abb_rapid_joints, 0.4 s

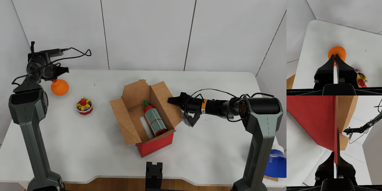R joints 2 117 -53 -76 -62 -78, 396 -95 138, 38 88 -28, -17 37 92, 3. L joints 15 131 -108 2 47 -2, 539 438 111, 40 11 -91, 24 -97 -1, 4. Camera -235 9 980, 62 1 -79, 2 -100 0
T_ROB_R: MoveAbsJ [1.9,116.9,-53.2,-75.6,-62.2,-77.6], vmax, fine, tool0;
T_ROB_R: g_MoveTo 2.6;
T_ROB_L: MoveAbsJ [15.1,131.1,-108.2,1.8,47.4,-2.0], vmax, fine, tool0;
T_ROB_L: g_MoveTo 4.2;

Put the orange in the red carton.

T_ROB_R: g_MoveTo 0.0;
T_ROB_L: MoveAbsJ [12.9,119.5,-102.3,1.9,48.0,-2.1], vmax, fine, tool0;
T_ROB_L: g_MoveTo 0.0;
